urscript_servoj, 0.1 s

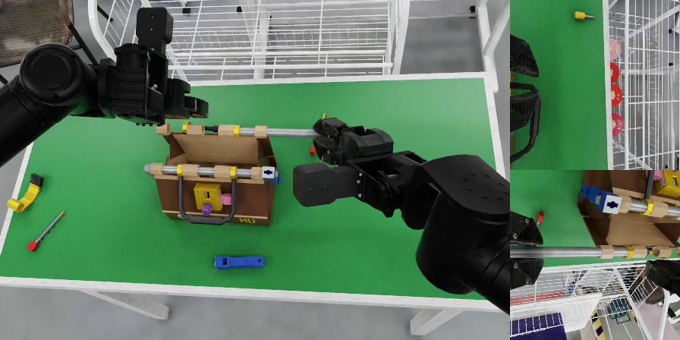R joints -61 -68 82 -118 -10 22 18, 540 -152 200, 62 50 -61, 71 -1 71, 14. L joints -74 26 -76 -73 135 43 71, 592 86 185, 38 0 -92, -2 -100 -1, 20. Camera 157 -198 915, 40 19 -90, 10 -98 -16
servoj([-1.0562, -1.1854, 1.4249, -2.0609, -0.1727, 0.3779, 0.3119]) # right
rq_move(218) # right
servoj([-1.2965, 0.4566, -1.3232, -1.2696, 2.3634, 0.7589, 1.2447]) # left
rq_move(201) # left

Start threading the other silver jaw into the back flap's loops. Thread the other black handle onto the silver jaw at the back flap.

rq_move(255) # right
servoj([-1.3113, 0.4712, -1.3118, -1.2989, 2.4049, 0.7614, 1.2881]) # left
rq_move(198) # left
